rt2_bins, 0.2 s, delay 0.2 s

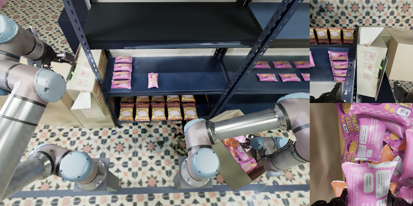R 246 -749 293, 35 19 -92, -47 88 0, 63. L 374 336 993, 50 1 -87, -3 100 -1, 88. Camera -147 -35 1507, 53 -3 -85, -3 -100 2

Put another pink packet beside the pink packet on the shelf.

0 156 159 166 127 129 120 70 128 128 128 128 128 128 0
